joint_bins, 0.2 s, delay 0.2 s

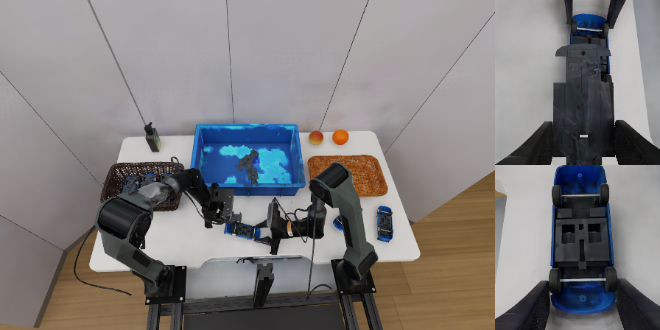R joints 37 124 -18 -36 -64 -10, 156 -22 22, 14 82 -55, 99 -17 -1, 49. L joints -27 92 -46 -31 50 88, 194 108 119, -13 -38 -92, -99 10 10, 44. Camera -192 35 1018, 55 -2 -84, -4 -100 0

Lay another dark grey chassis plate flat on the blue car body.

137 106 123 129 166 146 105 115 136 135 114 111 135 85
